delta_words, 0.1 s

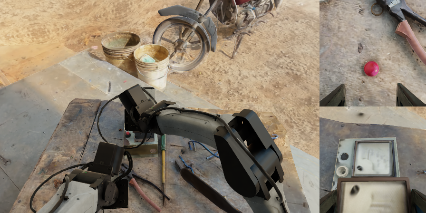R -52 612 603, -9 67 74, 100 5 8, 77. L -131 661 350, -2 91 41, 100 0 6, 53. Camera 737, 0 68 73, 100 0 0

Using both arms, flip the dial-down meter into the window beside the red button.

R left 1 down 8 tipaway 0 close 41 L left 2 down 17 away 6 tipaway 0 close 2
